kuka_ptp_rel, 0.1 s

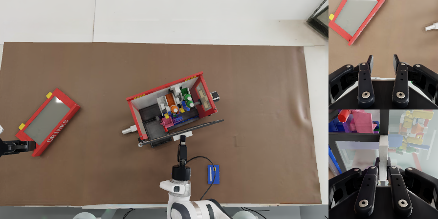R joints 32 10 29 -147 -114 93 67, 441 -73 133, 100 -7 0, 0 0 100, 13. L joints -13 -26 8 -117 4 93 -6, 421 419 341, 0 0 -100, 6 -100 0, 41. Camera 451 20 890, 14 -2 -99, 0 -100 2

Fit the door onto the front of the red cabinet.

R: PTP_REL {A1 -0.09, A2 -0.19, A3 -0.03, A4 -0.18, A5 -0.23, A6 0.28, A7 0.09}
R: GRIP(0.0)
L: GRIP(40.8)
